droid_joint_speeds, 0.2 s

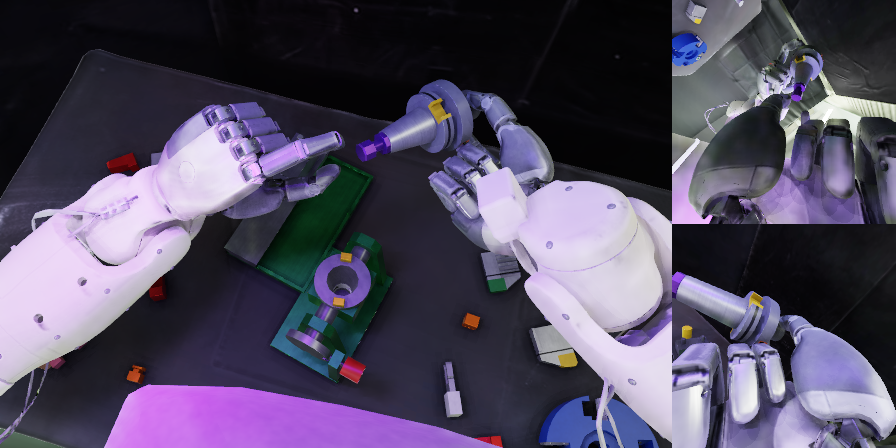R joints 71 -46 22 106 60 -52 4, 551 -45 303, 77 62 15, 4 -28 96, 27, tips -44 -77 198, -43 -113 200, -21 -75 99, -2 -79 92, 15 -87 82. L joints 30 -43 54 96 -130 -49 27, 453 72 324, 53 -84 -12, 17 -4 98, 30, tips -47 78 197, -45 116 198, -20 75 102, 0 77 96, 19 83 84. Camera 187 3 796, 38 9 -92, 24 -97 0

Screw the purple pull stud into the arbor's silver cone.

[0.05, -0.12, -0.29, 0.23, -0.61, 0.19, 0.02, 1.00, 0.000, 0.000, 0.000, 0.000, 0.000, 0.000, 0.000, 0.000, 0.000, 0.000, 0.000, 0.000, 0.000, 0.000, 0.000, 0.02, -0.23, -0.01, 0.33, 0.24, 0.81, -0.28, 0.63, 0.000, 0.000, 0.000, 0.000, 0.000, 0.000, 0.000, 0.000, 0.000, 0.000, 0.000, 0.000, 0.000, 0.000, 0.000]
